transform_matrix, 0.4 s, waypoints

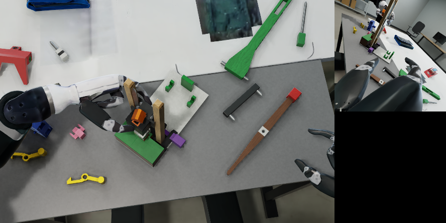R 320 -249 177, 52 84 -16, 77 -38 51, 54, tips 20 84 175, 23 155 191, 2 93 123, -16 98 125, -34 101 121. L 416 55 184, -60 -75 -27, 76 -64 8, 50, tips 12 84 171, 14 152 182, 20 94 118, 37 92 111, 53 94 119. Camera 182 26 1018, 27 -3 -96, -11 -99 0
right matrix: -0.364 0.770 0.524 0.320 0.390 -0.384 0.837 -0.249 0.846 0.509 -0.161 0.177; gripper: 0.054; thumb: 0.020 0.084 0.175; index: 0.023 0.155 0.191; middle: 0.002 0.093 0.123; ring: -0.016 0.098 0.125; little: -0.034 0.101 0.121
left matrix: 0.237 0.761 -0.604 0.416 0.155 -0.644 -0.750 0.055 -0.959 0.084 -0.270 0.184; gripper: 0.050; thumb: 0.012 0.084 0.171; index: 0.014 0.152 0.182; middle: 0.020 0.094 0.118; ring: 0.037 0.092 0.111; little: 0.053 0.094 0.119

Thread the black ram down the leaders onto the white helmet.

right matrix: -0.363 0.770 0.524 0.320 0.389 -0.385 0.837 -0.249 0.846 0.508 -0.160 0.176; gripper: 0.058
left matrix: 0.234 0.754 -0.613 0.414 0.150 -0.651 -0.744 0.055 -0.961 0.083 -0.266 0.166; gripper: 0.001; index: 0.014 0.151 0.182
